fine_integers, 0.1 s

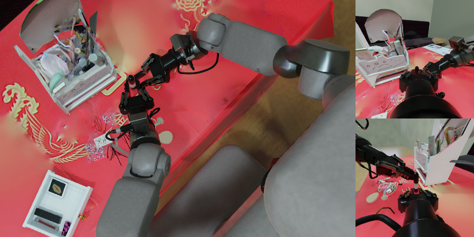R 511 -111 16, 32 78 -53, 92 -38 0, 18. L 511 -112 80, 75 -48 -46, -54 -84 1, 18. Camera 139 88 1353, 15 -16 -98, -72 -69 0
51096,-11082,1622,-19606,-13115,-10837,1774,51087,-11179,7989,23602,-6812,14311,1811

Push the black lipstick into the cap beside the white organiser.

51098,-11084,1622,-19630,-13102,-10835,0,50987,-11157,7290,23601,-6817,14280,0
